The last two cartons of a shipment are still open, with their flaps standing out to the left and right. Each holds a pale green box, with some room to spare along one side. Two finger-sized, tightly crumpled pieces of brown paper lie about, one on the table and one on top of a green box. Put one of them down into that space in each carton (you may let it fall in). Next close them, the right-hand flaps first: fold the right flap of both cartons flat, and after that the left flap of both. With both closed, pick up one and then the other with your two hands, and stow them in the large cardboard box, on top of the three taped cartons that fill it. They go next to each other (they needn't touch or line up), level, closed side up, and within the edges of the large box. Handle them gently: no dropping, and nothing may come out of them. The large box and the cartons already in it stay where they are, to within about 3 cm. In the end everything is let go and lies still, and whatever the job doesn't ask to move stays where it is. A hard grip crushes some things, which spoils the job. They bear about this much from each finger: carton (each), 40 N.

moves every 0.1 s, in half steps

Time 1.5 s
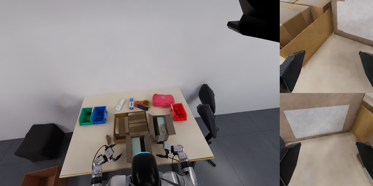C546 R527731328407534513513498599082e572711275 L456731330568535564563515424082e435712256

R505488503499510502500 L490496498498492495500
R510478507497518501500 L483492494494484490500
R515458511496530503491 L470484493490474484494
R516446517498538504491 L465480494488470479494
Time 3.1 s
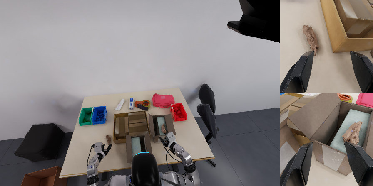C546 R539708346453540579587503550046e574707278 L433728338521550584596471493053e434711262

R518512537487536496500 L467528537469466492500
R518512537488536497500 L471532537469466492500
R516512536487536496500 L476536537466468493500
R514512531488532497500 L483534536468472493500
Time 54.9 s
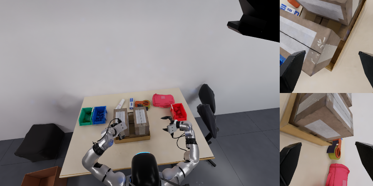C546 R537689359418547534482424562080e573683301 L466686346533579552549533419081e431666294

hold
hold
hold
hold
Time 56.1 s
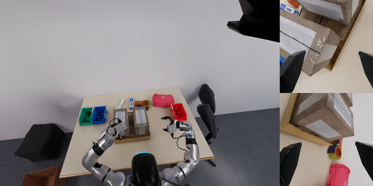C546 R537689359418547533482424562080e573683301 L466686346533579552549532419081e431666294

done
